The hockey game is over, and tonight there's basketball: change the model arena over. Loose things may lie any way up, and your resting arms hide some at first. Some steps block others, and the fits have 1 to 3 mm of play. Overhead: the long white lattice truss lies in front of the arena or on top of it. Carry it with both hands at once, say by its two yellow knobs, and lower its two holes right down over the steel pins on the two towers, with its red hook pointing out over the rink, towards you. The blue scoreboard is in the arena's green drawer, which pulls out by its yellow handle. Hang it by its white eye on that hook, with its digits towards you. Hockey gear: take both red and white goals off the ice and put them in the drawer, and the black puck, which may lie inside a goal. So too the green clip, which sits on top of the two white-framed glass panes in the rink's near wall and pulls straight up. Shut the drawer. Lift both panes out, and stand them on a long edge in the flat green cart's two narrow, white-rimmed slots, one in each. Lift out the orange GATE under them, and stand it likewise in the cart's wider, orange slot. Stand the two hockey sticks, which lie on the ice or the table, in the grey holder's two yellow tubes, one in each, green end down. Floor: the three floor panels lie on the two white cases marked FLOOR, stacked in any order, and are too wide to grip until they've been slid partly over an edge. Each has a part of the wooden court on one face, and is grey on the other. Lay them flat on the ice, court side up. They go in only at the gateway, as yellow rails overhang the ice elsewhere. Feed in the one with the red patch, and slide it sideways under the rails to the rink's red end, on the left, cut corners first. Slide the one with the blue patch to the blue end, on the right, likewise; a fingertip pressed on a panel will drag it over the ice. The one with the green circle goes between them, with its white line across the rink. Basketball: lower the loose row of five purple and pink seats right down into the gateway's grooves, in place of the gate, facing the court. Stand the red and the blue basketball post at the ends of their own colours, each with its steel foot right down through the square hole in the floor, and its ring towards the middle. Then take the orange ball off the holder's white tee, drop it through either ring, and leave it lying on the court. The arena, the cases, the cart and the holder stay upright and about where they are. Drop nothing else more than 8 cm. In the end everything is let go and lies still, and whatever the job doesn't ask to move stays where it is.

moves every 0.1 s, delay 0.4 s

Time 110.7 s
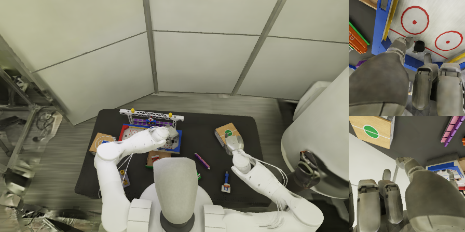C558 R579775378509587549488550414021e625721271 L500812398501600502541498591032e422732336

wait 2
L500500500500500500476
L500500500500500500476
L500500500500500500485
L500500500500500500485
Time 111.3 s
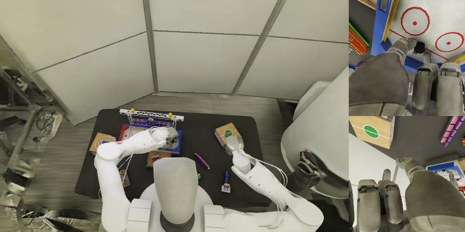C558 R579775378509587549488550414021e625721271 L500813397501600502541498591025e422732336

L500500500500500500485
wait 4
L500494500
L500487500
L499478495
L497472489
L490477470500501500490
